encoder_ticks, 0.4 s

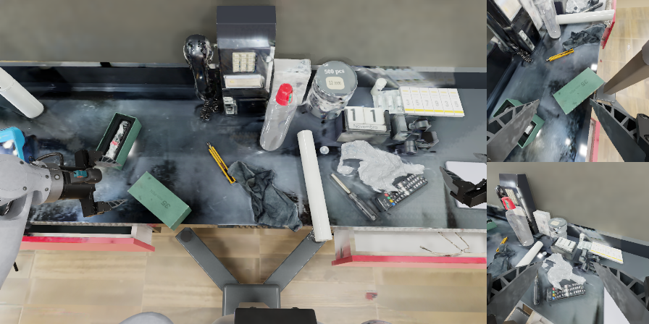R joints 4 29 18 -115 76 49 37, 357 -407 264, 78 30 -55, 37 -93 1, 82. L joints 27 12 -36 -105 -41 16 -78, 335 338 164, 27 -51 -81, -95 -25 -16, 83. Camera 114 43 899, 35 0 -94, 1 -100 0
2093,2379,2247,740,2913,2604,2472,82,2351,2182,1640,855,1582,2227,1161,83

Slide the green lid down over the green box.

2093,2379,2247,740,2913,2604,2472,82,2363,2066,1609,865,1709,2157,1050,83
